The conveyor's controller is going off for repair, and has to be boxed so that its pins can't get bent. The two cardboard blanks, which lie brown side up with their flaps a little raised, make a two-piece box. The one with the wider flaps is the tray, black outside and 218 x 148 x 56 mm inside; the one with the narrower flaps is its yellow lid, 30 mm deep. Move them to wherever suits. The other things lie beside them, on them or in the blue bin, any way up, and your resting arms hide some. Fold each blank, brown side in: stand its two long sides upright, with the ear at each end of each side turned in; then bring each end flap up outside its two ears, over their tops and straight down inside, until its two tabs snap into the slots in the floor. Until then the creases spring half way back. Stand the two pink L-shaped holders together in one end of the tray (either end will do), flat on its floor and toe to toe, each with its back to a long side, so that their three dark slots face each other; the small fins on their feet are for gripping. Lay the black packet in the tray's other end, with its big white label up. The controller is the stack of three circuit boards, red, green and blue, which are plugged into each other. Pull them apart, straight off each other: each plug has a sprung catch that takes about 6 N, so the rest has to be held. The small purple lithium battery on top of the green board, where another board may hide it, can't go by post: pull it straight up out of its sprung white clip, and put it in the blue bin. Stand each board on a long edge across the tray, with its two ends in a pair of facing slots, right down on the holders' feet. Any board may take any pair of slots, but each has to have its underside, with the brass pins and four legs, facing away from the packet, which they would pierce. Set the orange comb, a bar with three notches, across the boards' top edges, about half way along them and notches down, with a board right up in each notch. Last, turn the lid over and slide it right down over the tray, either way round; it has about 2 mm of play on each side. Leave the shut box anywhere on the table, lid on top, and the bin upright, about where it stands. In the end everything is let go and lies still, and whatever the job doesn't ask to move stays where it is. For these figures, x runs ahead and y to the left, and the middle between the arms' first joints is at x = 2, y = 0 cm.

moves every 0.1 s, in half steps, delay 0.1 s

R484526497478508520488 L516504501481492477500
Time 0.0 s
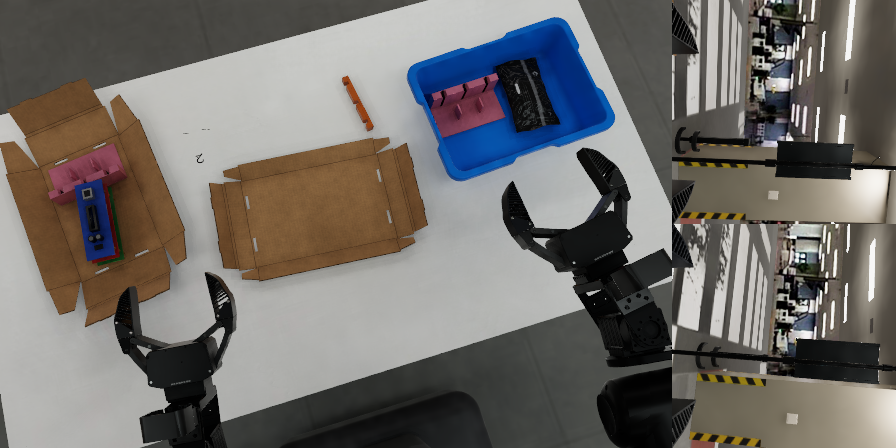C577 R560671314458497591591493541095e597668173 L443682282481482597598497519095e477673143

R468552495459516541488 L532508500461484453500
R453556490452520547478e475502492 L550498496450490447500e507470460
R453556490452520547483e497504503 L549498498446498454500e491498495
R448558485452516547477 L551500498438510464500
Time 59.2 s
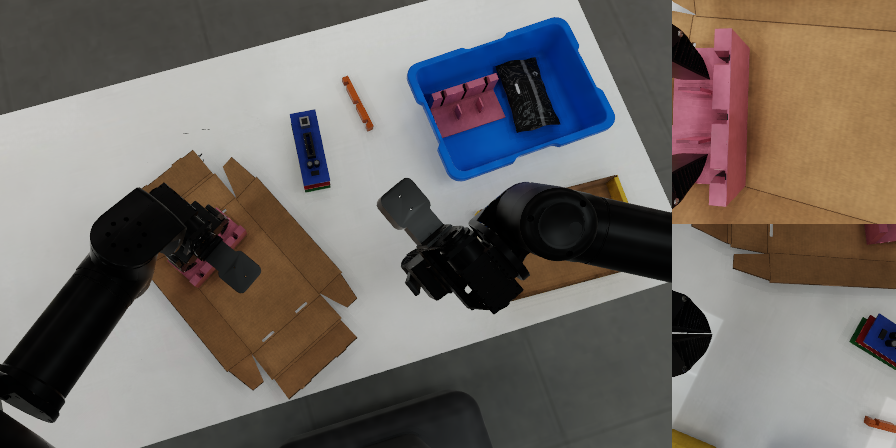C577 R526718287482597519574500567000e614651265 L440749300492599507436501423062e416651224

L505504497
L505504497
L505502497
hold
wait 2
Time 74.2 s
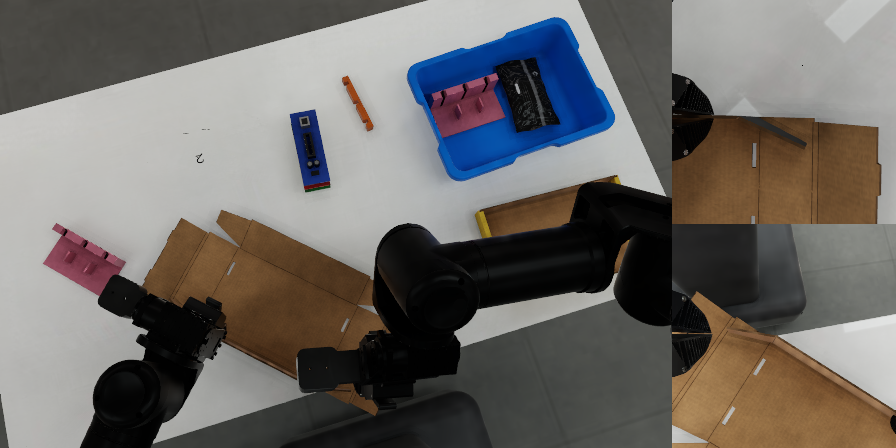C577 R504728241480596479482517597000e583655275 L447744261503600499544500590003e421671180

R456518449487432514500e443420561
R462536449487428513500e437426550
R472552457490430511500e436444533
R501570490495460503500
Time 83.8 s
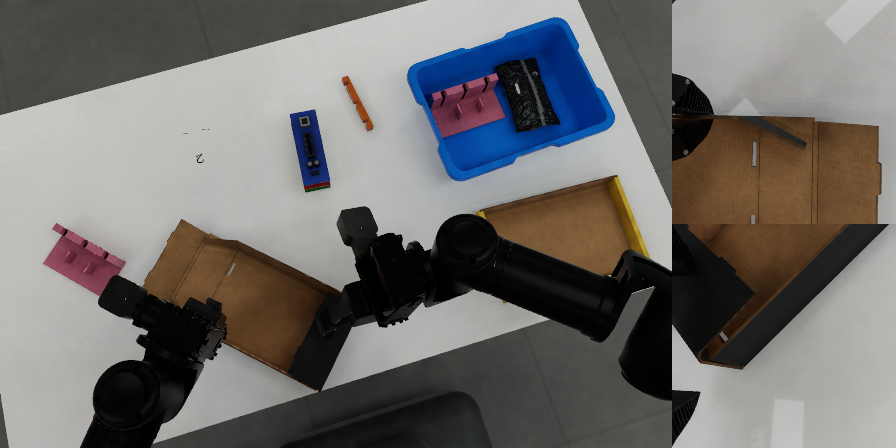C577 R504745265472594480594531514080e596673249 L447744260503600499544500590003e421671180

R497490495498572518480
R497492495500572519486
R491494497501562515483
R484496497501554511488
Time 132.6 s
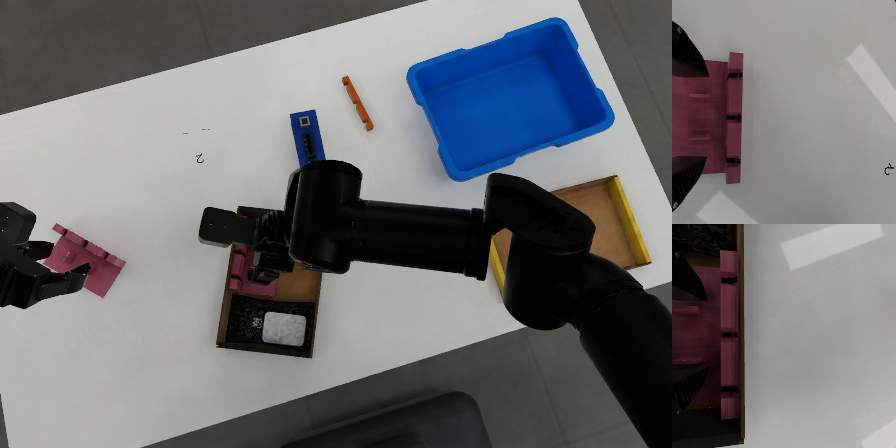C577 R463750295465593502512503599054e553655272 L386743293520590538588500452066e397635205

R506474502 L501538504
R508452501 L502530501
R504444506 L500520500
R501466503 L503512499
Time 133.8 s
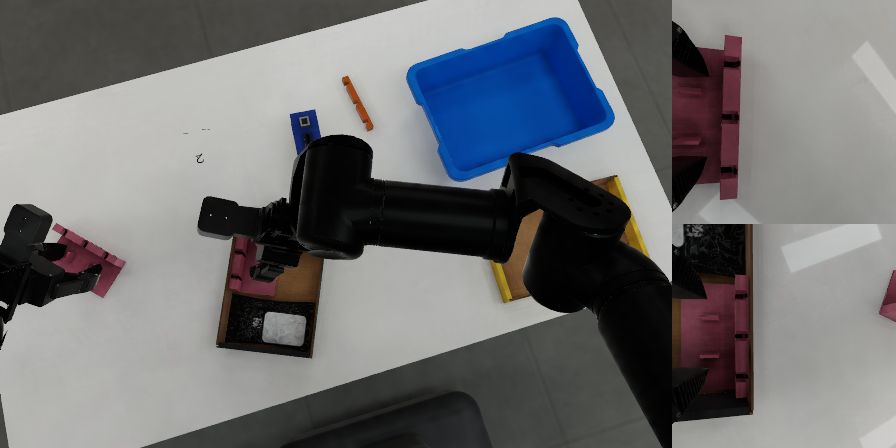C577 R466735294465594502512503599056e559652277 L387751294520591537588500453066e401640210

R503486505e506482513
R502492507
hold
hold
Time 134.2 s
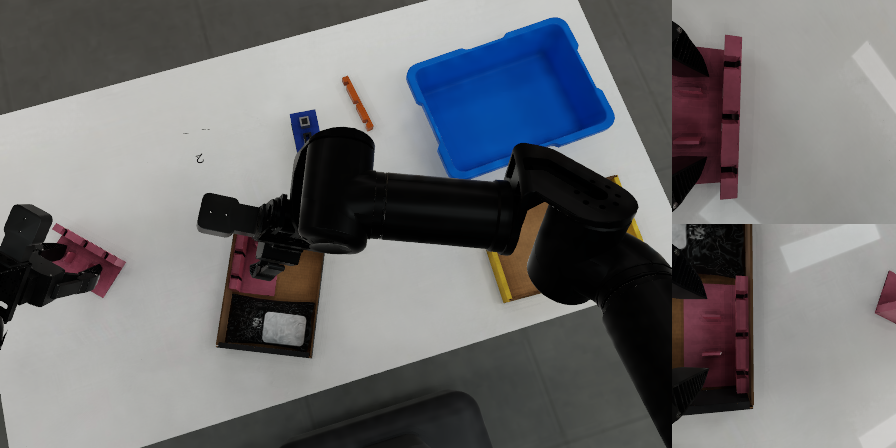C577 R467733295465593502512503599056e559650278 L387751294520591537588500453066e401640210

hold
L500500500500500500466
L500500500500500500466
L500500500501500498474
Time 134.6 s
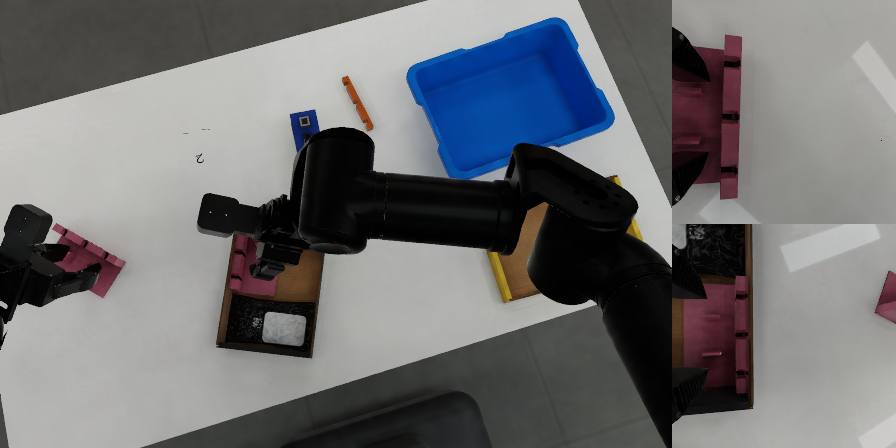C577 R467733295465593502512503599056e559650278 L387751294520591537588500453052e401640210

L500500500500500500488
L500500500500500500488
L502500501500500500488
hold
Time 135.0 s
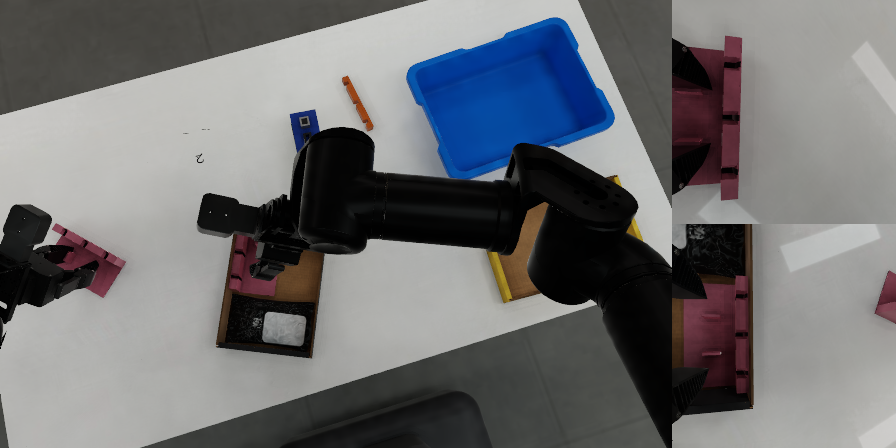C577 R467733295465593502512502599056e561650278 L387751294520591537588500453045e401640209

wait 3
R522454503498502506493 L521464501501510498490
R542408506497502509493 L540428499501520496490
R556388517499502515485 L571414507503532497490
R557388511498502518488 L599426508503540497490
R574400512497500520482 L622446508504542495490
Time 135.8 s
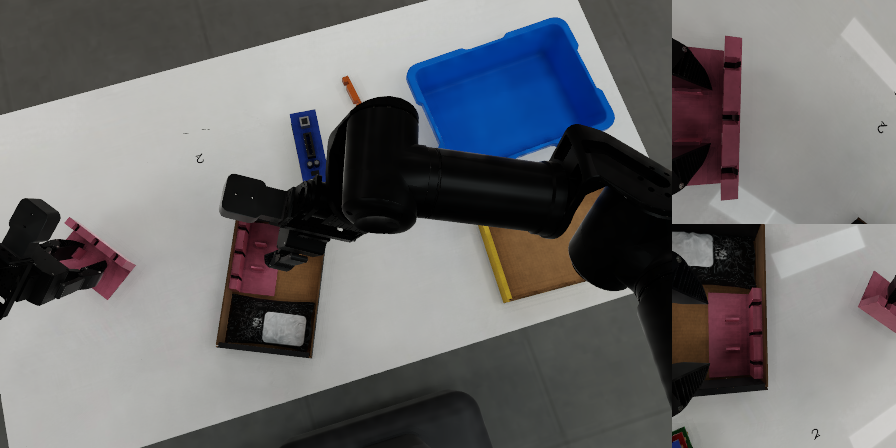C577 R476716295458591500513506599045e574647281 L398740293528590532579497438045e397633206

R582410513499498523487e634454503 L621456505503542497490
R594424511499494523481e647448489 L624468502503542497490
R601432513501492522486 L627472505503542497490e508508515
R608446511504488520480 L630480504503542499490e513514525
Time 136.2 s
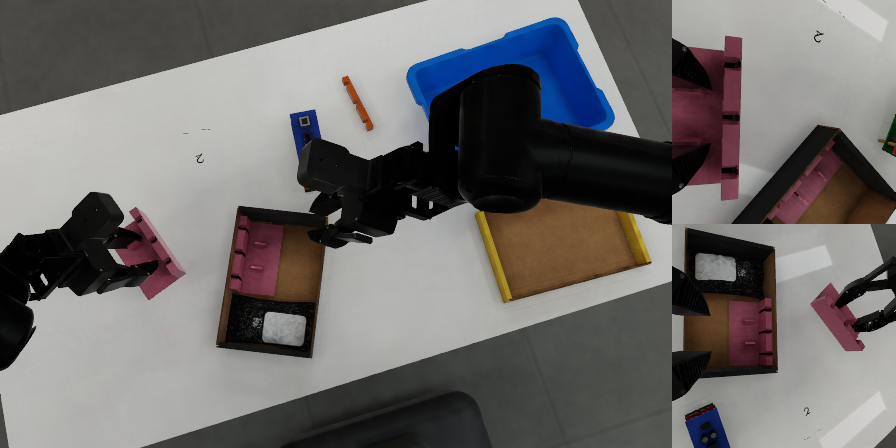C577 R493699298444583497509509599026e601638280 L423732293539589523557497418045e397630207

R613456509506484521486 L633484505503542499490
R620472507508480515483 L632490503502542501490
R624482508508478509489 L630492504504542501490
R624490508507476504495 L628496503503544503490
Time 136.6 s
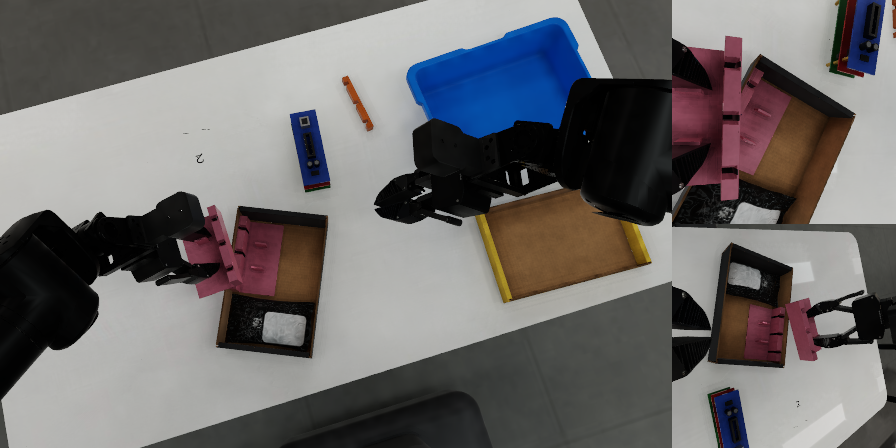C577 R519689301434574492492504600000e629626266 L453730293544589510526498404045e402633216

R625498511508476501500 L628500503501546503490
R579504510505488497500 L628510503503548503490e556530565
R530506506 L621522503504550506490e568536567
L574518500501530503490
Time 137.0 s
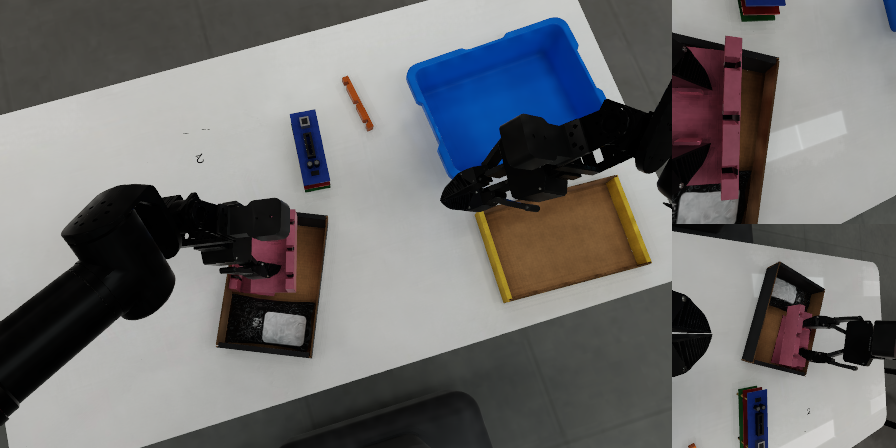C577 R535689302435575488482500598000e638619257 L479732293542590496491500400045e410637227

L523506501500508500490
L488504504
L495500503
hold
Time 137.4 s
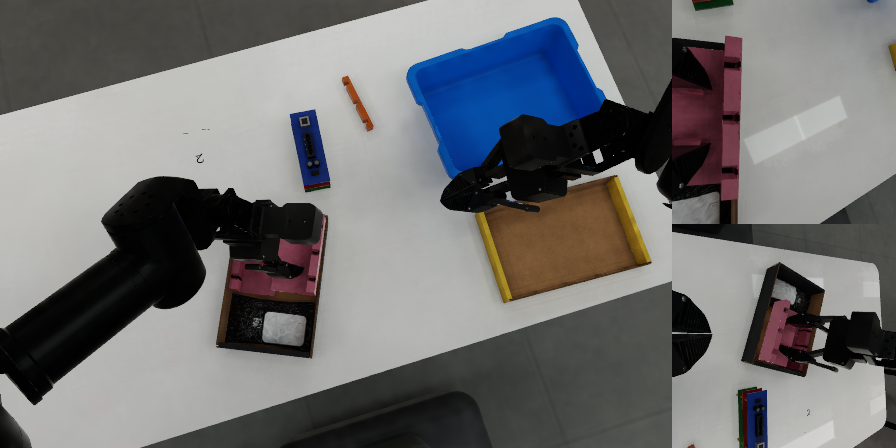C577 R535689302435575488482500598000e638619257 L482733293542590495488500401045e414639231

hold
L494502500499498502490
L490506499
L492520499
L496534501
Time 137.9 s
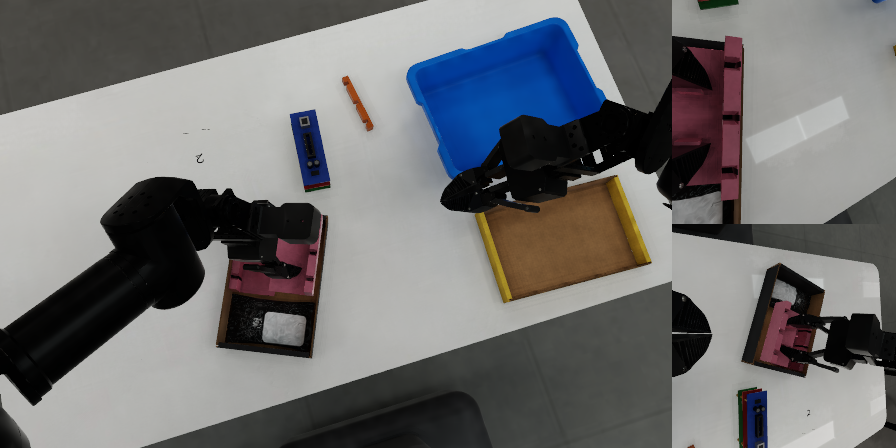C577 R535689302435575487481500598000e638619257 L481734293542591495489500401045e414639231

L501548496
L506548496
L503538497
L504530499
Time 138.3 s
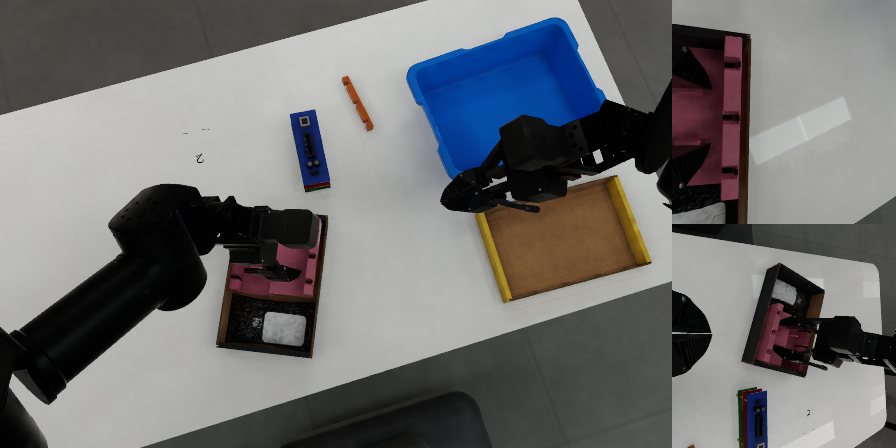C577 R535689302435575487481500598000e638619257 L480742293542591495489499401045e417643231

L504526499
L505524497
L505520497
L504512499
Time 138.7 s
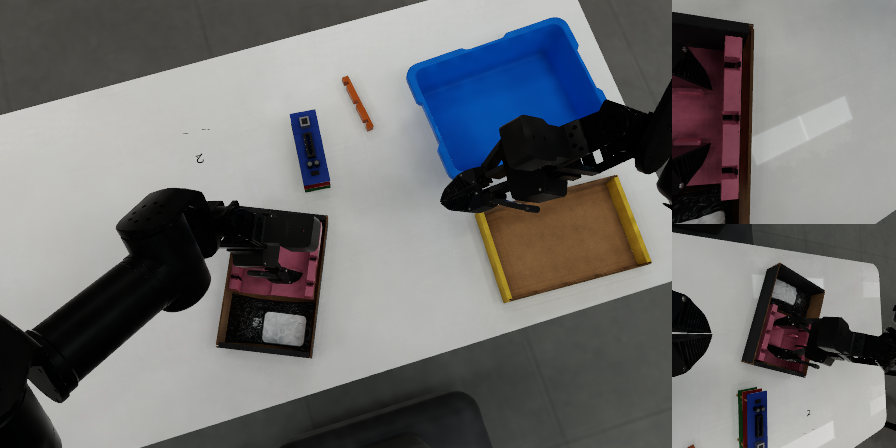C577 R535689302435575487481500598000e638619257 L481747293542591495489499401045e419645232

L509510499
L511510499
L511512498
L505514497
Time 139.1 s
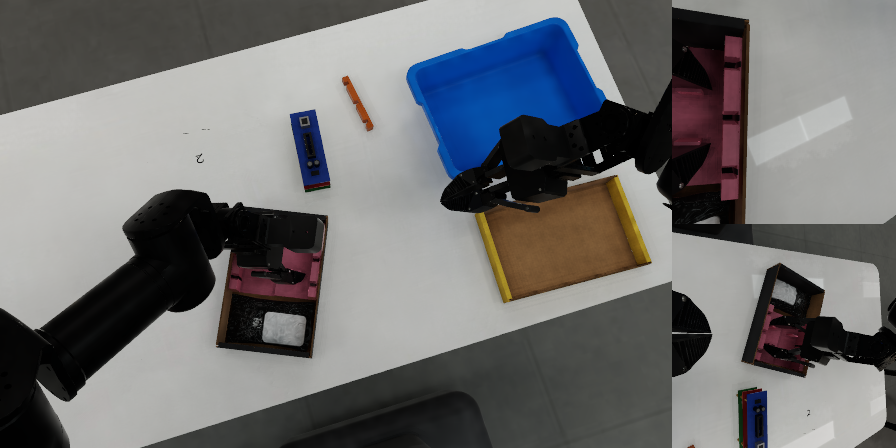C577 R535689302435575487481500598000e638619257 L482749293542591495489499401045e420647232

L503508499
L503504499
hold
L504500499
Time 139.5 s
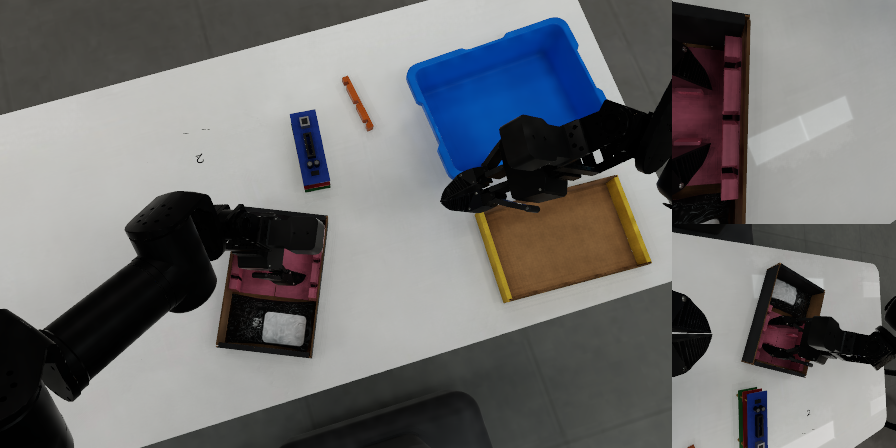C577 R535689302435575487481500598000e638619257 L482750293541591495489499401045e421647232

L504500499
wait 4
L502500501502498501514
L500500500502498501513
L499500497500500500510
L494502500
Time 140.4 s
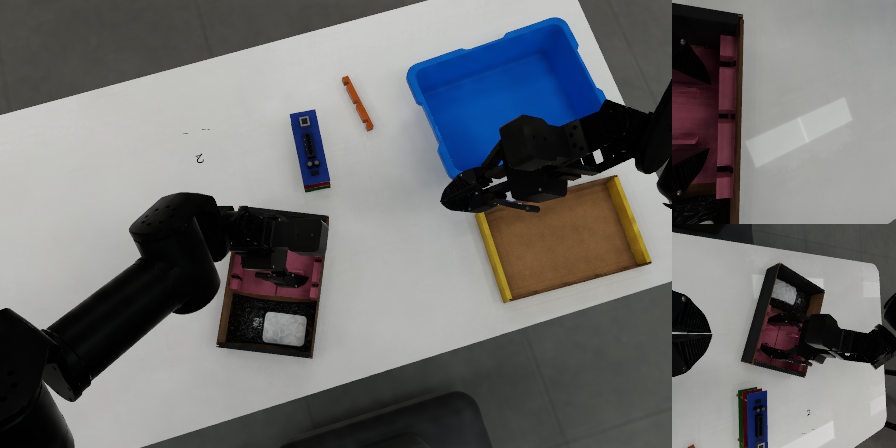C577 R535689302435575487481500598000e638619257 L483750292542591495489500401056e421647232

L496502501
hold
hold
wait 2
L491458501
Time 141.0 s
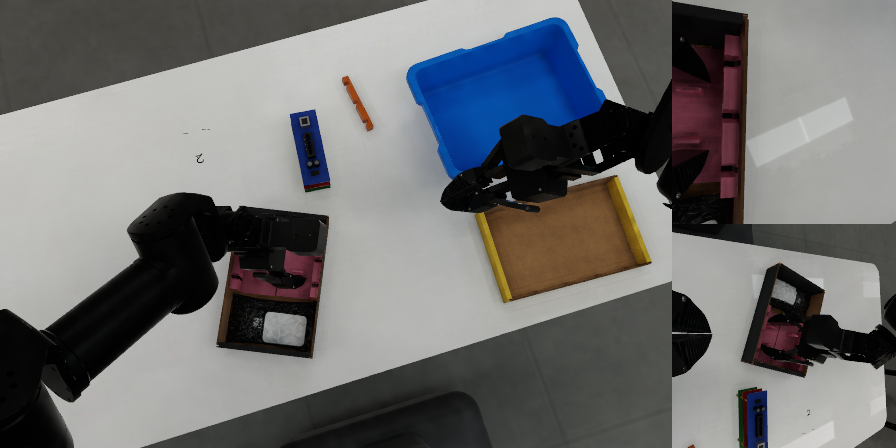C577 R535689302435575487481500598000e638619257 L483750293541591495489500401056e419646232

L482414502
L483400524510490491500
L494414536517480480500
L503454541524464468506
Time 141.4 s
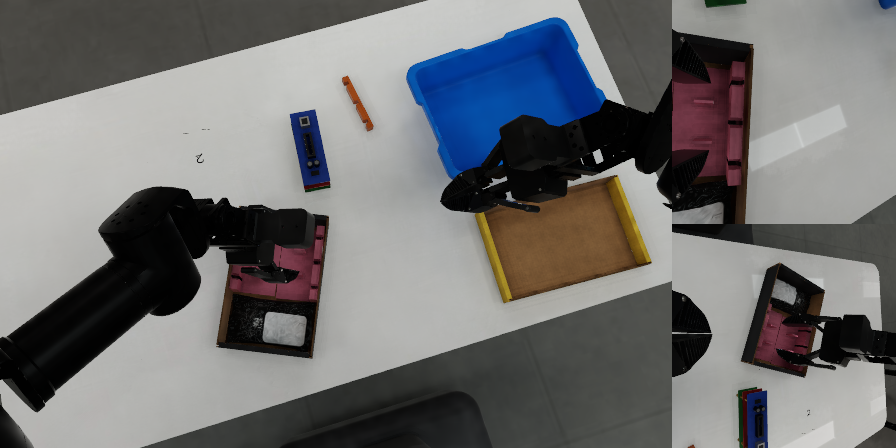C577 R535689302435575487481500598000e638619257 L480736294545589501494504400056e413642228

L515482549529452459506
L514502539524444460508
L516502539520440460505e502560433
L516500539516438465505e513562443
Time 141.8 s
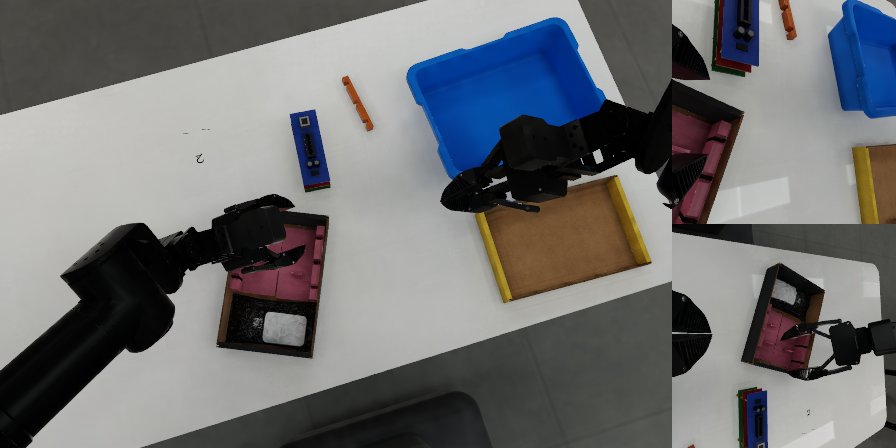C577 R535689302435575487481500598000e638619257 L482732307560568542539521410064e409649215

L514502539511434468500
L516500539506432470505
L521500539503432473500
L523500539494432479500
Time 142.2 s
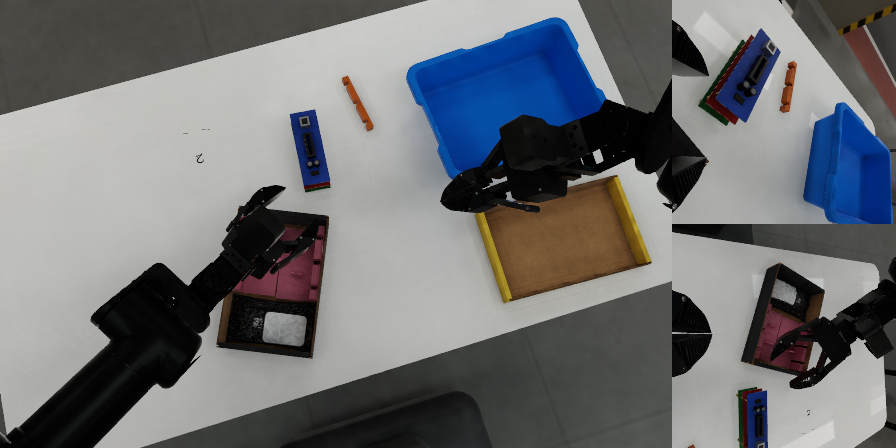C577 R535689302435575487481500598000e638619257 L483732316542554573581514443068e415660208

L520502541489430482500
L523496546486430485500
L519500542479430487500
L517498548473432491500e621544549
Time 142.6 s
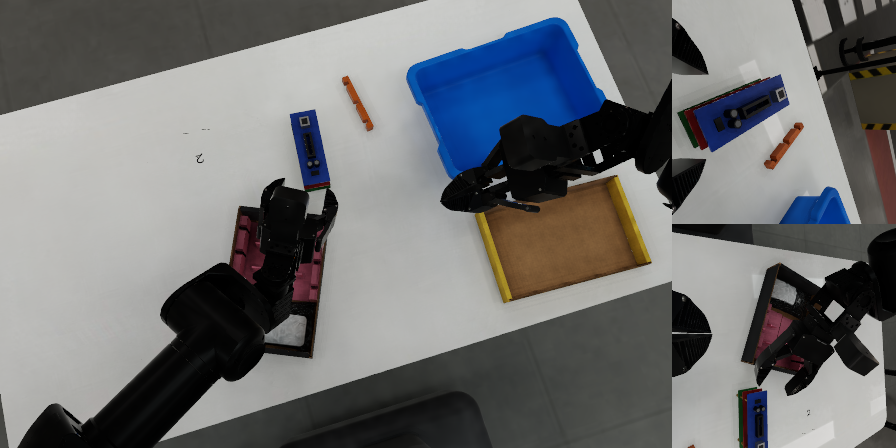C577 R535689302435575487481500598000e638619257 L485733323511559580599503484069e427669211

L517500550468434494500e636526567
L514498532481462494500
L506496515495490496500
L492502504
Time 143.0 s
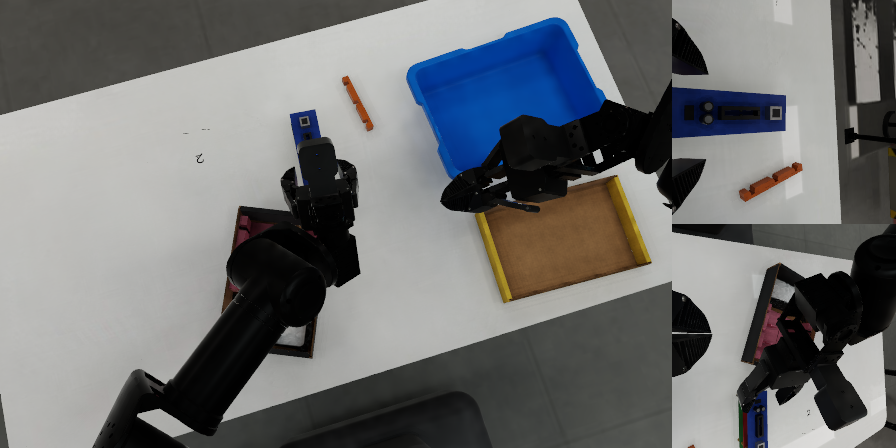C577 R535689302435575487481500598000e638619257 L487733330487571569598500519069e447674220

L499498504
L499496504
L501496504
L501496503
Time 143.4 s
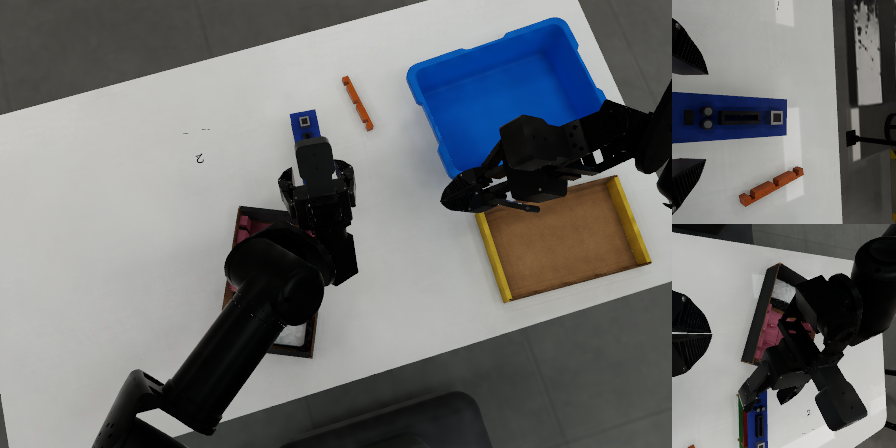C577 R535689302435575487481500598000e638619257 L487733330486571569598500519069e447674220

L501498503
hold
L499520508
L499540515
L496542511
L499534510
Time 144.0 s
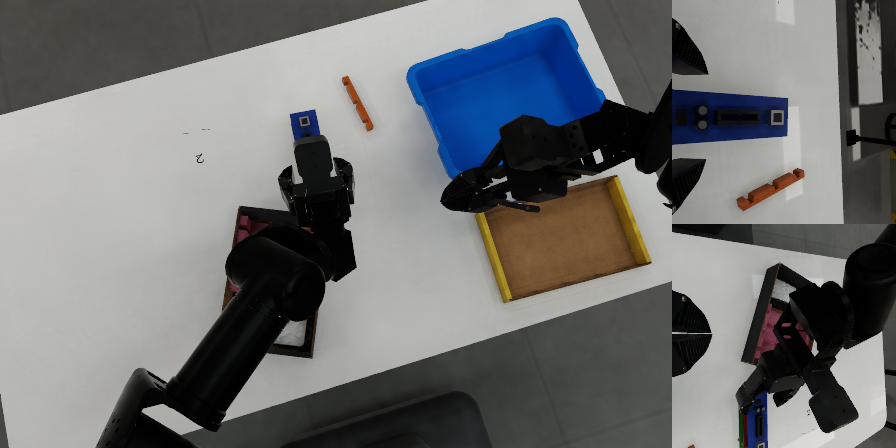C577 R535689302435575487481500598000e638619257 L487738332487571569598499519069e449674221

L499528510499498502500
L500524506
L501518504e501490515
L499510504e493490515
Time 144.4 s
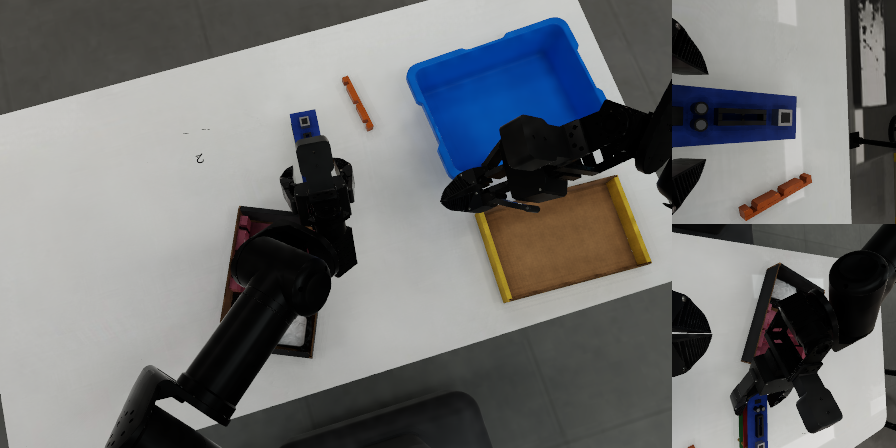C577 R535689302435575487481500598000e638619257 L487743334486571569598499521069e452674223

L494510504
L494514504
L497516503
L501514504
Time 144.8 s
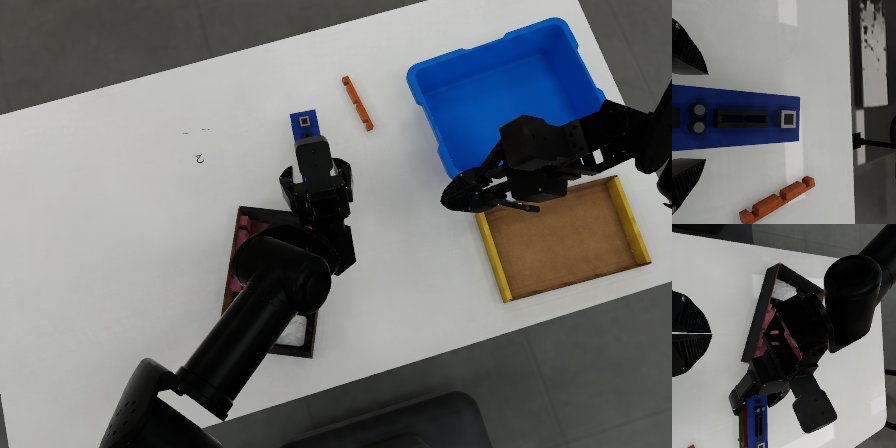C577 R535689302435575487481500598000e638619257 L486745335486571569598500520069e452673225

L499510502
L502504501
Le496494507
Le494494506
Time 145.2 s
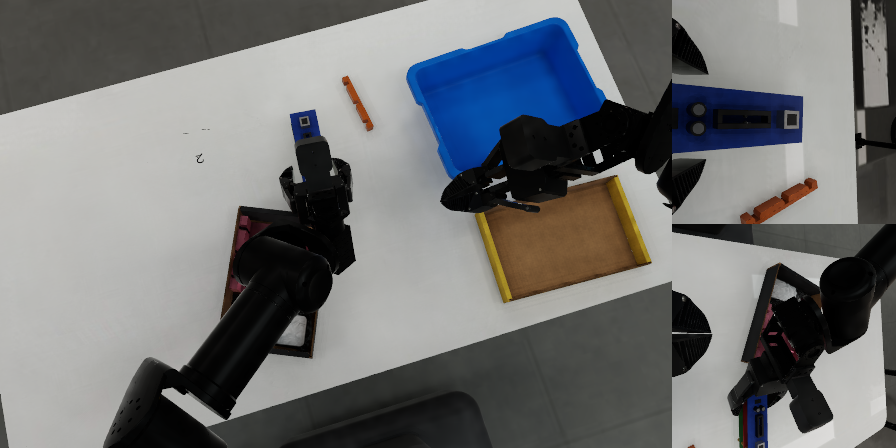C577 R535689302435575487481500598000e638619257 L486747336486571569598499521069e453672225

L496502501
L494504498
L496502499
hold
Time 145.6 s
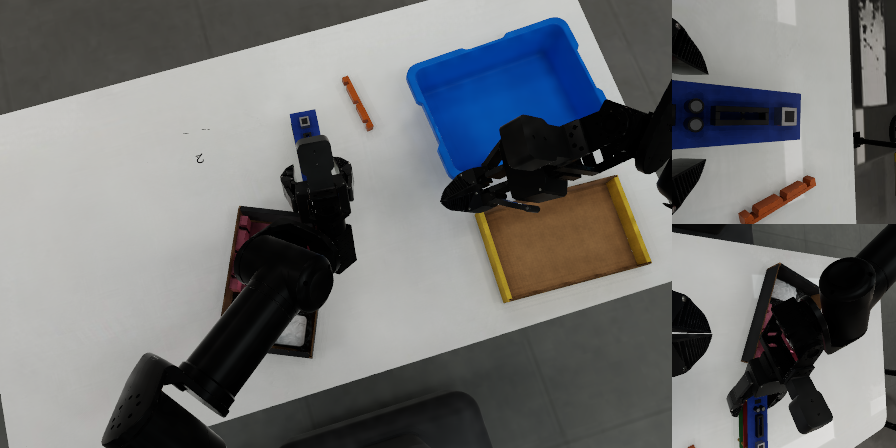C577 R535689302435575487481500598000e638619257 L486747336486571569598500520069e452672226

hold
hold
hold
hold
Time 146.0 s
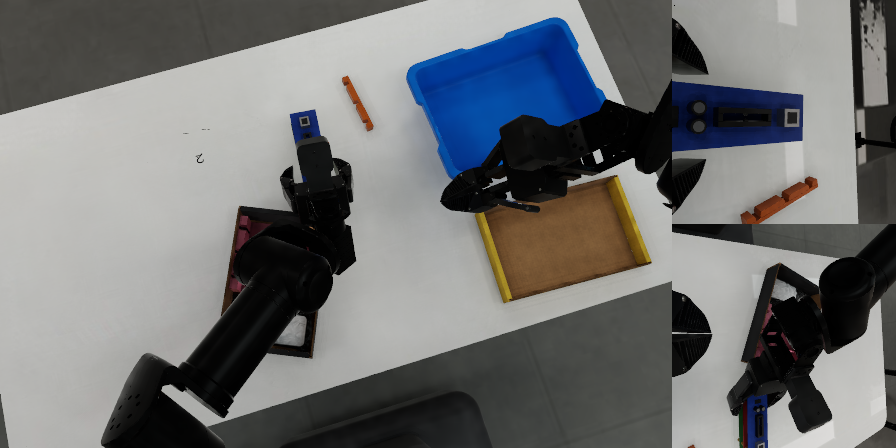C577 R535689302435575487481500598000e638619257 L486747336486571569598500520069e452672226

L499498502500500500463
L500500500500500500463
L500500500500500500471
L500500500500500500488
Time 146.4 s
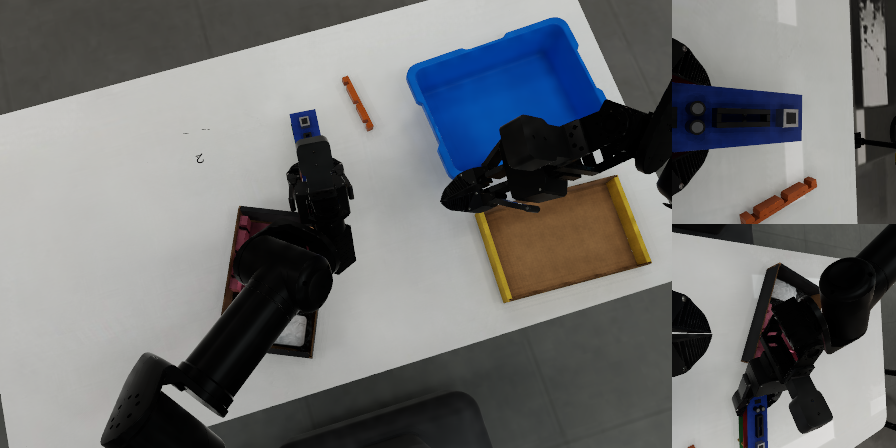C577 R535689302435575487481500598000e638619257 L486747336486571569598500520045e451672226

L500500500500500500488
L500500500500500500488
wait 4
L506462489508512515490
L510424478515526530490
L522402472522540541490
L527400469526546549490
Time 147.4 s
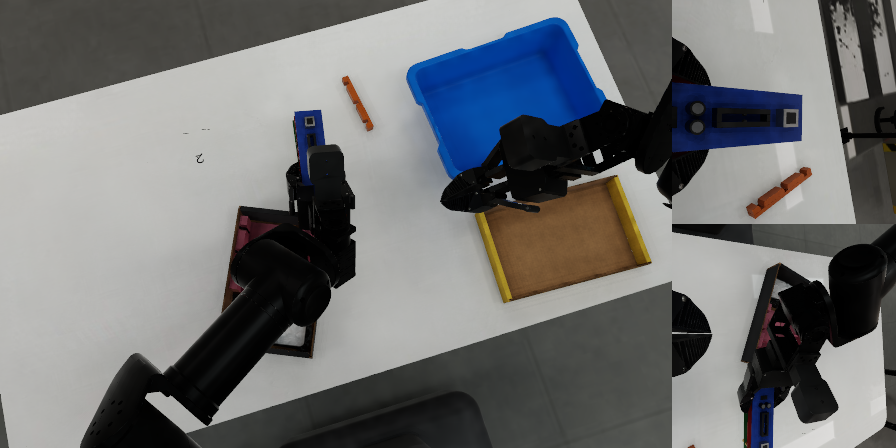C577 R535689302435575487481500598000e638619257 L486738332484564575599514509046e445671224

L529418465529548552490
L529434463529548552490
L526450460529546552490
L525454462531546553490
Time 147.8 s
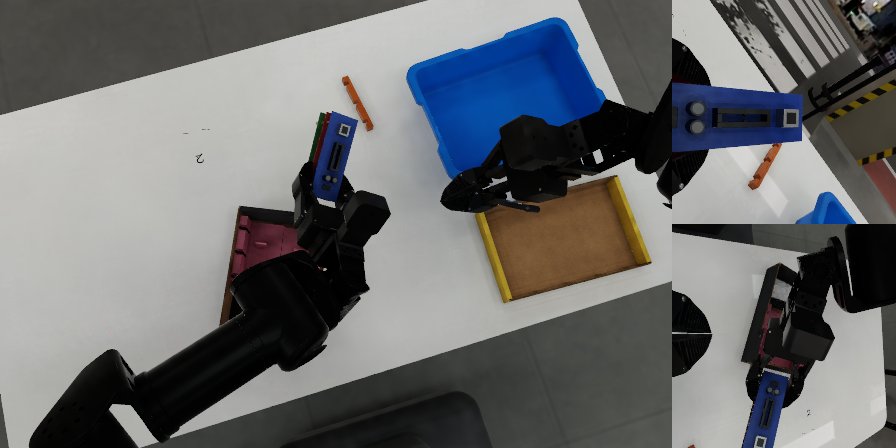C577 R535689302435575487481500598000e638619257 L492721324493540591582555482045e432665223

L524464460531546553490
L525468458531546551490
R480510497 L526474456534548549490
R460520495 L526478456534548549490
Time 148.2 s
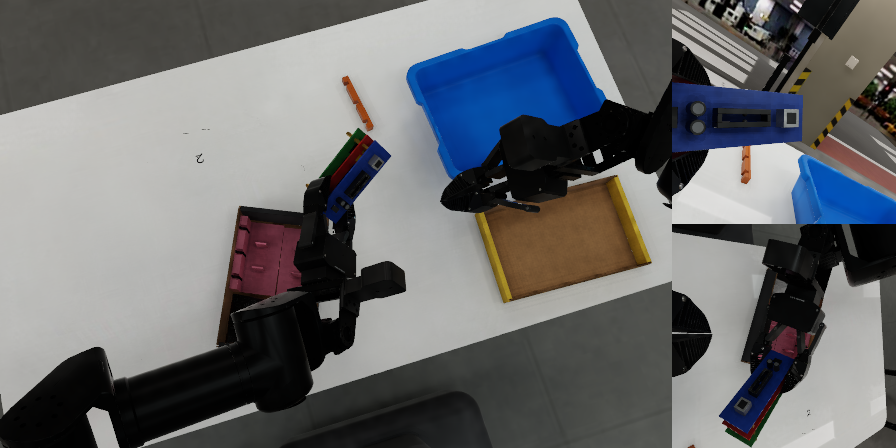C577 R534690302435575488482500598000e637621258 L497715316514518597548585477045e424659224

R447524488499498502514 L524484453535548548490e471468505
R449524489499498502507 L527484452535550546490e474466508
R450524492500500500509 L526494443536550542490
R450524492 L528492442539552541490
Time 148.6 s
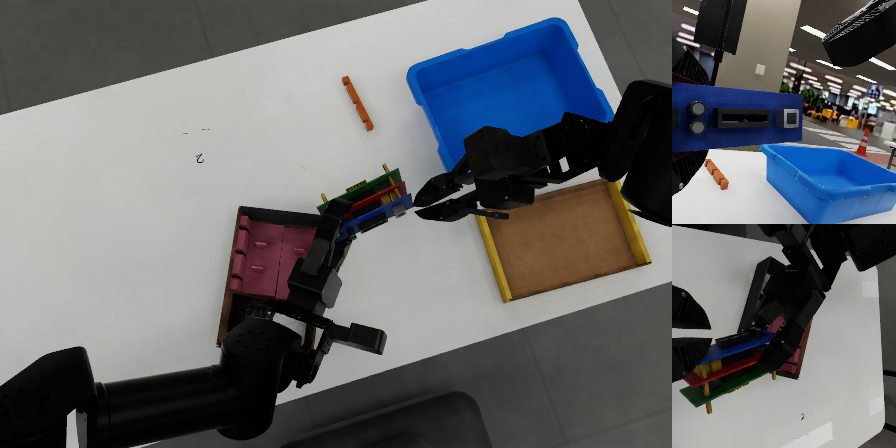C577 R525694301435575488482500598007e634625262 L502712306541504591515598489045e419653226

R469514492 L513498467521530524490
R489506496 L504498493506508506490
L506494502
L506496502
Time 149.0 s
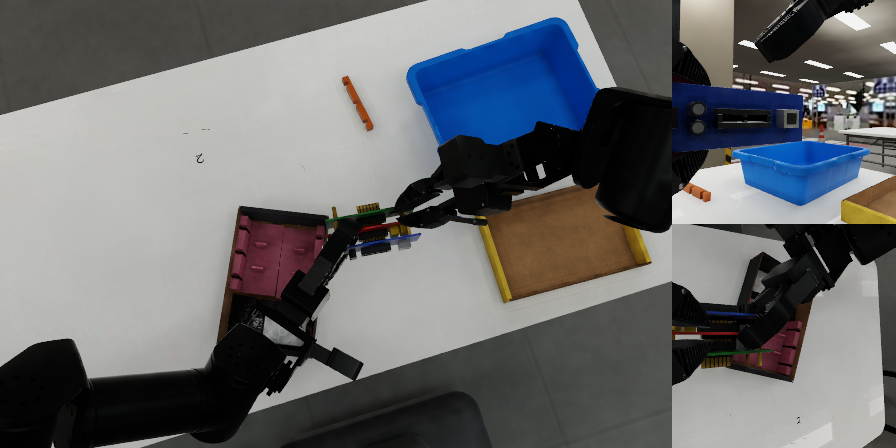C577 R520696300435575488482500598010e630628264 L504712301556500583500600500045e418648228

L504496501
L506496502
L504496501
hold
hold
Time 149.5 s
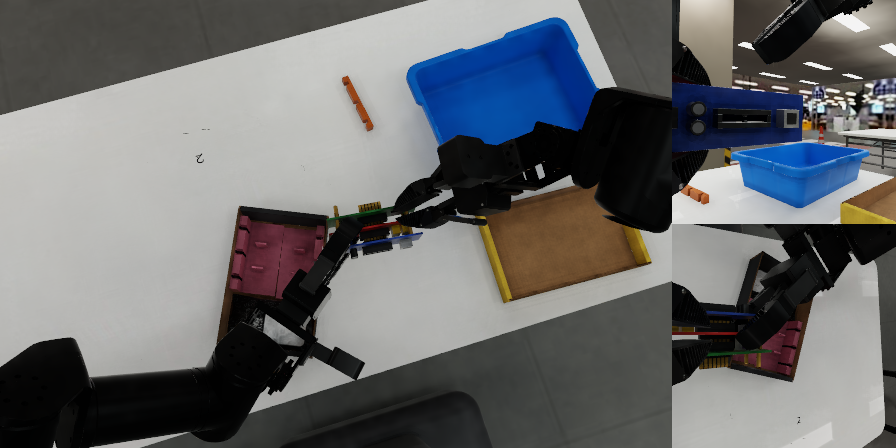C577 R520696300435575488481500598010e630628265 L505712301556500583500600500045e418649228

hold
R494516498
R491530497500502500500
R489534494
R495520496
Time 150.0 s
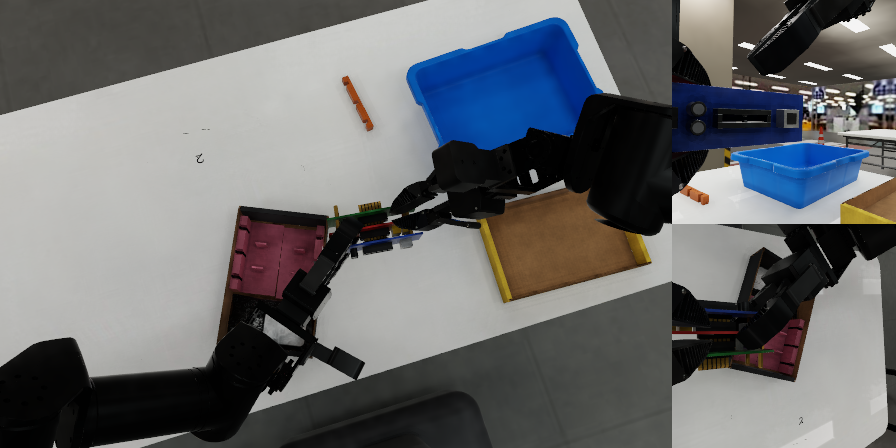C577 R519701299435575488482500598010e629630265 L505711301556499583500600501045e418649228

R494514498
R494514500499502502500
R492516497
R497510497
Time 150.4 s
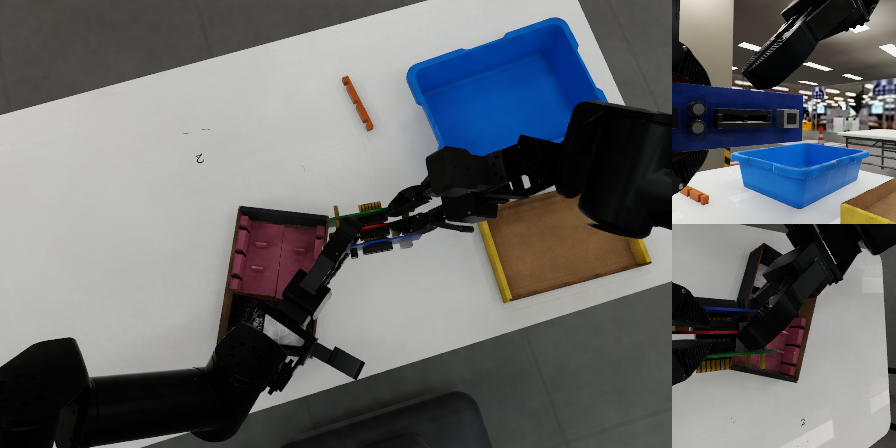C577 R518704299434574489483500599010e628632265 L505711301556499583500600501045e418649228

R496508499
R496512499
R494514498
R494510498
